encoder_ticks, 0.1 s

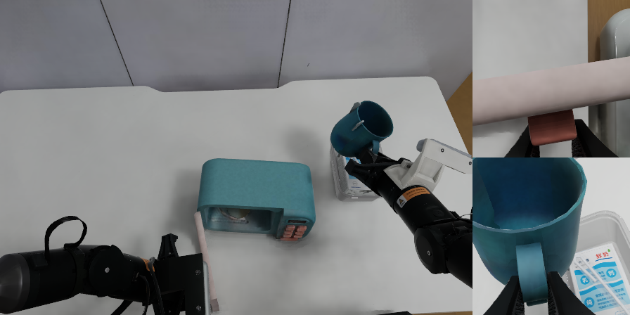R joints -5 68 -13 -8 -26 28, 306 -297 177, 87 8 -48, -13 -91 -39, 14. L joints -57 86 -30 -49 18 74, 102 32 99, -3 -50 -87, -100 -4 6, 19. Camera 11 -30 720, 49 -3 -87, -6 -100 0
1996,2824,1905,1955,1757,2371,14,1395,3026,1711,1487,2256,2891,19

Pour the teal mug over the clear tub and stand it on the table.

2011,2868,1933,1986,1679,2491,0,1395,3026,1711,1487,2256,2891,17
